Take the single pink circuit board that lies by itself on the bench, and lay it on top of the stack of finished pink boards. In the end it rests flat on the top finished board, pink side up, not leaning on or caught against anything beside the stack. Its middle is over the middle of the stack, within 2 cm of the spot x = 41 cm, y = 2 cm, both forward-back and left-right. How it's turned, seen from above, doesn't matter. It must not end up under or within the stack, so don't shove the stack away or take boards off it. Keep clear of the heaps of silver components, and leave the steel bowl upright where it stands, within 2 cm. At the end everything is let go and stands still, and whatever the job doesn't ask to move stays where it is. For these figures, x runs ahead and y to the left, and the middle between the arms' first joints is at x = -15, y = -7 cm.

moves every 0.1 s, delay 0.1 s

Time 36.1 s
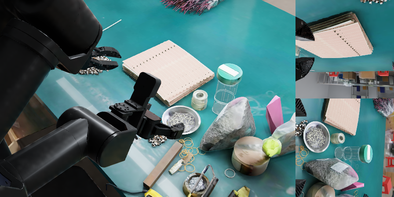C545 R512687416552558562577500436106e428615315 L470709505587537531534407515031e346636468

hold
hold
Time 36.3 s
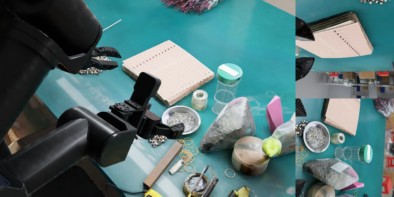C545 R512687416552558562577500436106e428615315 L470709505587537531534407515031e346636468

hold
hold
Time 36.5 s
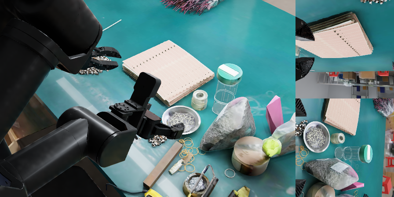C545 R512687416552558562577500436106e428615315 L470709505587537531534407515031e346636468

hold
hold
